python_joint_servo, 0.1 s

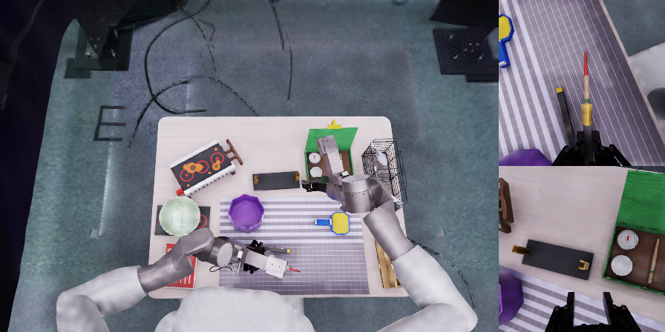R joints 21 50 -36 -99 76 55 -19, 457 -215 110, 40 30 -87, 30 -94 -18, 36. L joints -22 27 67 -110 27 39 -59, 234 -67 74, -1 -49 -87, -93 32 -17, 11. Camera 74 -17 1281, 35 -1 -94, -1 -100 1
right.servo_j([0.365, 0.867, -0.637, -1.728, 1.318, 0.961, -0.327])
right.gripper.move(0.036)
left.servo_j([-0.381, 0.473, 1.171, -1.923, 0.472, 0.686, -1.030])
left.gripper.move(0.011)

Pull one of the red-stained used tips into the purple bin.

right.servo_j([0.486, 0.857, -0.727, -1.706, 1.256, 1.025, -0.067])
right.gripper.move(0.035)
left.servo_j([-0.435, 0.614, 1.104, -1.928, 0.458, 0.378, -0.957])
left.gripper.move(0.000)
